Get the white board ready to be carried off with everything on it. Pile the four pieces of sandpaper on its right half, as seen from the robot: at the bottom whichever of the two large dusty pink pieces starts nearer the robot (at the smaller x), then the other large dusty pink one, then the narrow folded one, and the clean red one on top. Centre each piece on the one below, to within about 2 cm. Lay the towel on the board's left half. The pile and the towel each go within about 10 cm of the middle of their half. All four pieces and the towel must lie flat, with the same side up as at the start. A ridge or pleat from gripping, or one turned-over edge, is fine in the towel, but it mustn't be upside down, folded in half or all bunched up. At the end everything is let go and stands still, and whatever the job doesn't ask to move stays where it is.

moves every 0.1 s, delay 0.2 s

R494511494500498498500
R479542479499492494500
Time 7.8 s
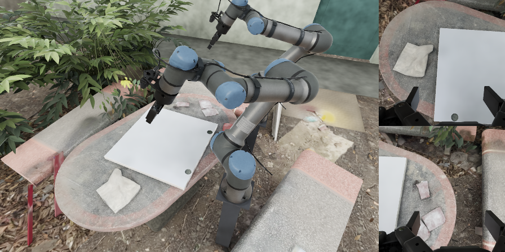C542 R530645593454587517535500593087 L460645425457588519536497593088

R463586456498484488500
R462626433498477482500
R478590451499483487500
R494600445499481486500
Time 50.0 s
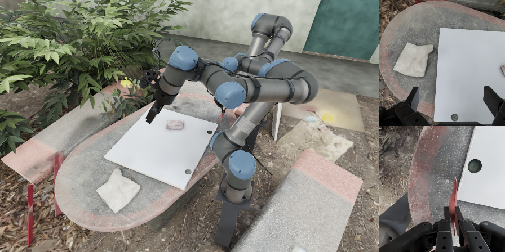C542 R549710513500600500402500520009 L460645425457588519536497593088

R486493493499509500491
R470486486500519500491
R453483480500529500491
R437484477500536500491
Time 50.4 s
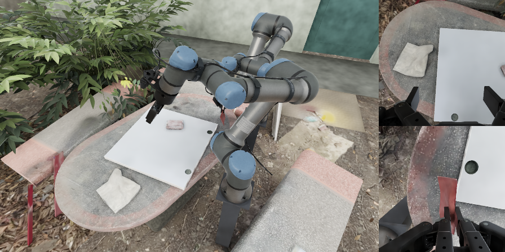C542 R546709511500600500404500527009 L460645425457588519536497593088

R423489478500541500491
R412495482500544500491
R406504489500544500491
R405513496500543500491
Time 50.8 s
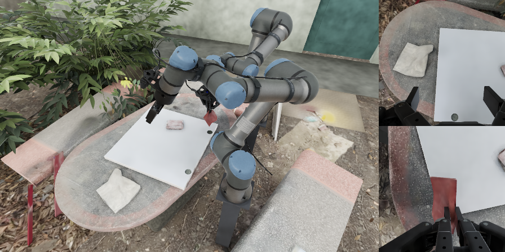C542 R522704504500600500425500567009 L460645425457588519536497593088

R410520504501540500491
R421523509500535500491
R439521511500526500491
R462515509500516500491
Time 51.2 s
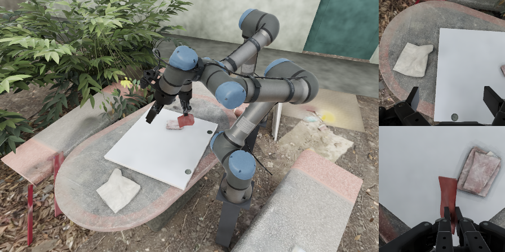C542 R488708503500600500470500595009 L460645425457588519536497593088

R483507504500507500491
R495502501
hold
hold
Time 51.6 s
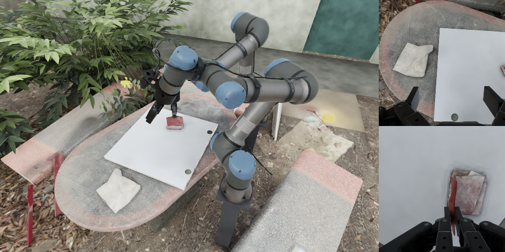C542 R475713506500600500489500599009 L460645425457588519536497593088

hold
hold
hold
hold
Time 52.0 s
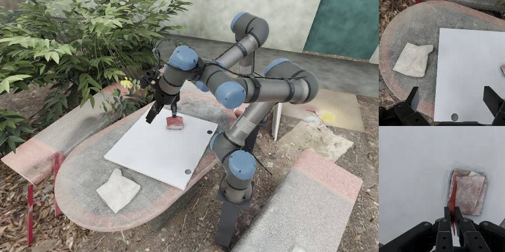C542 R475713506500600500489500599009 L460645425457588519536497593088

R499502506
R499504511
R499506516
R499507516
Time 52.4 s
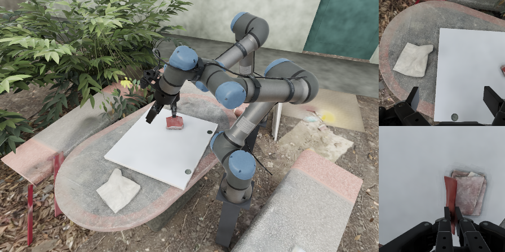C542 R475713507500600500489500599009 L460645425457588519536497593088

R498506516
R499505510
R500505510
R500507511
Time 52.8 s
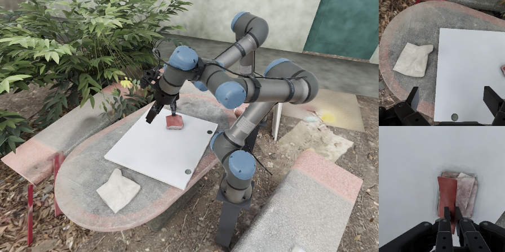C542 R474715512500600500489500599009 L460645425457588519536497593088

R499509515
R499509515
R500508512
R500509510
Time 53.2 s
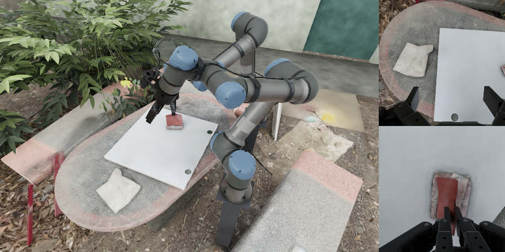C542 R474718517500600500489500599009 L460645425457588519536497593088

R500511508
R500512509
R500512508
R500510507
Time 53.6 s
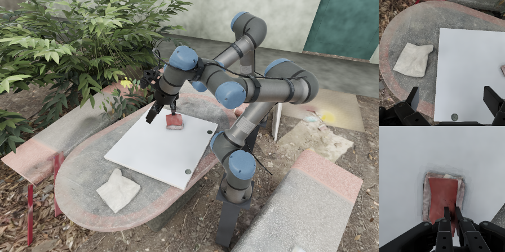C542 R473721520500600500489500599009 L460645425457588519536497593088

R500509506
R501506504
R501507503
R501507501
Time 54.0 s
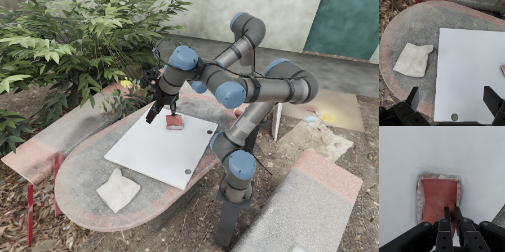C542 R473724523500600500489500599009 L460645425457588519536497593088

R501508501
R501508501
R501507501
R501507501
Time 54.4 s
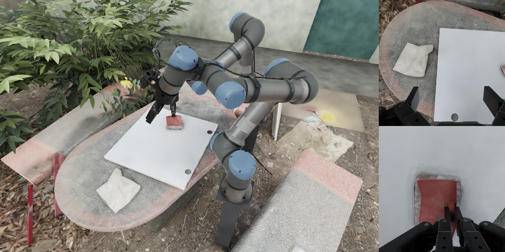C542 R473726523500600500489500599009 L460645425457588519536497593088

R501506501
R501506501
R501504501
R502504501
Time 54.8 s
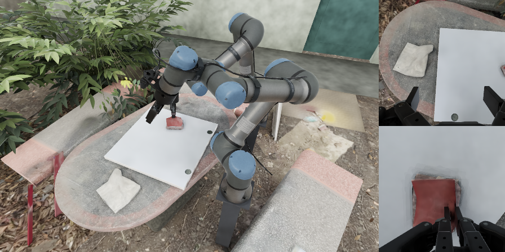C542 R473728523500600500489500599009 L460645425457588519536497593088

R502504501
R501504501
R501504501
R501504501
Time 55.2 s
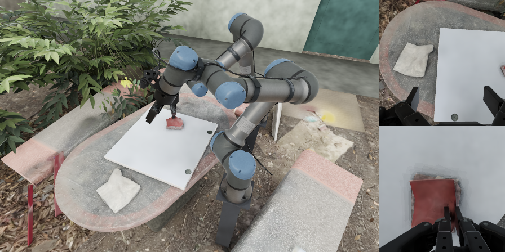C542 R473730524500600500489500599009 L460645425457588519536497593088

R501504500
R501504500
R501503500
R501503501
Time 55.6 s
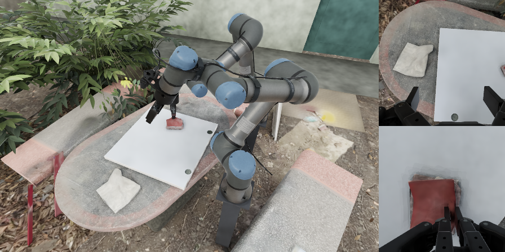C542 R473731524500600500489500599009 L460645425457588519536497593088

R501503501
R501504501
R501504500
R501503500
